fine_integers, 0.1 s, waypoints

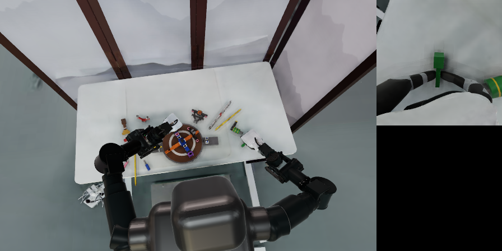R 386 -305 8, 0 0 -100, 80 60 0, 4, tips -28 137 180, -33 160 188, -34 130 137, -57 133 135, -75 133 133. L 468 84 79, -12 16 -98, 51 -83 -20, 42, tips 49 123 184, 55 179 191, 48 129 136, 70 130 131, 89 132 128. Camera 40 19 1244, 36 -2 -93, -8 -100 -2
38554,-30507,817,13978,28104,-30,412,-2770,13740,17981,-3304,15988,18751,-3436,13029,13714,-5705,13260,13540,-7538,13263,13332,46789,8371,7854,-28348,-8076,1098,4167,4927,12336,18353,5540,17928,19058,4791,12907,13563,6955,13016,13104,8860,13211,12809

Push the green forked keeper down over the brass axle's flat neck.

38472,-30370,1133,13983,28061,45,0,-2771,13736,17983,-3312,16019,18767,-3436,13029,13714,-5705,13260,13540,-7538,13263,13332,46795,8377,7853,-28353,-8084,1093,4634,4911,12387,18335,5530,17857,19055,4791,12907,13563,6949,13018,13090,8860,13211,12809
